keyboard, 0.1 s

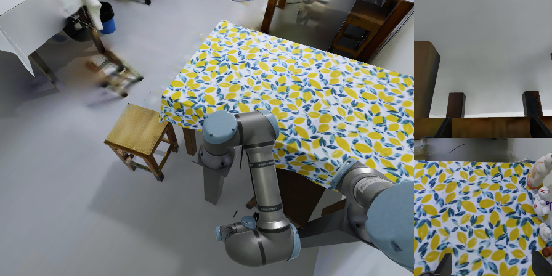R 683 394 489, 23 87 44, 90 -3 -43, 87. L 386 1448 240, 54 57 62, -75 0 66, 86. Camera 1557, 0 87 50, 100 0 0

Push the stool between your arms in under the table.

L> d3 w3 x1
